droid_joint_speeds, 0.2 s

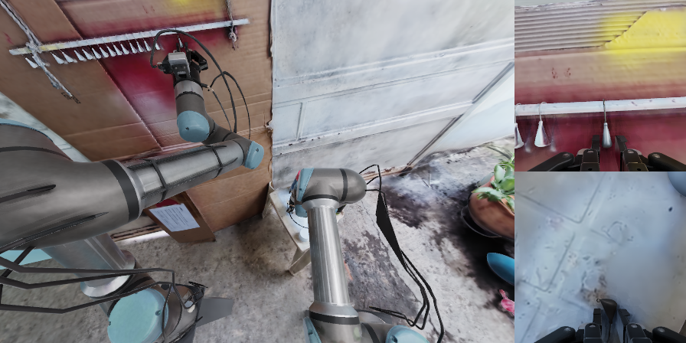R joints 93 -6 81 -162 -84 -54, 593 -114 18, -7 10 -99, -83 54 11, 20. L joints 63 -72 104 -234 -45 200, 681 314 990, 91 32 27, 35 -93 -7, 20. Camera 72 -6 1214, 57 11 -81, 12 -99 -6

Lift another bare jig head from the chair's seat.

[-0.01, 0.01, -0.01, 0.00, 0.01, 0.01, 0.99, -0.06, -0.05, 0.09, -0.07, 0.05, 0.03, 0.71]
